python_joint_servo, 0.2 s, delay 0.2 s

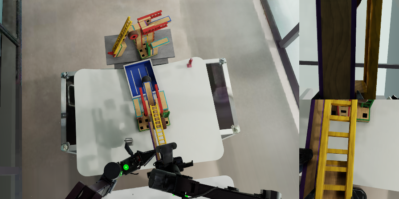R joints 67 83 72 -63 29 61, 186 -48 231, 51 4 -86, 8 -100 0, 31. L joints -40 99 16 82 30 -91, 220 -7 196, 33 -94 -1, 4 0 100, 31. Camera 150 25 1200, 29 -4 -96, -13 -99 0
right.servo_j([1.174, 1.448, 1.254, -1.096, 0.503, 1.068])
right.gripper.move(0.031)
left.servo_j([-0.700, 1.727, 0.283, 1.437, 0.527, -1.580])
left.gripper.move(0.031)

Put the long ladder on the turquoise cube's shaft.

right.servo_j([1.189, 1.478, 1.291, -1.049, 0.459, 1.111])
right.gripper.move(0.015)
left.servo_j([-0.704, 1.722, 0.288, 1.426, 0.532, -1.579])
left.gripper.move(0.015)
